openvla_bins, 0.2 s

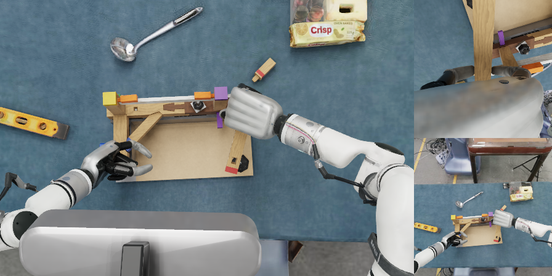R 83 -52 928, 4 -9 100, -97 -24 2, 26, tips 4 98 118, -9 122 146, -17 78 93, -35 75 87, -51 83 81. L -125 50 926, 99 -7 15, -17 -54 83, 36, tips -1 88 123, 19 121 151, 18 81 75, 34 84 74, 51 87 68. Camera 1136, 0 -15 -99

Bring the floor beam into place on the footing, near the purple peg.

112 142 136 132 125 110 0 128 128 128 128 128 128 128 128 128 128 128 128 128 128 128 139 131 132 116 136 115 105 128 128 128 128 128 128 128 128 128 128 128 128 128 128 128
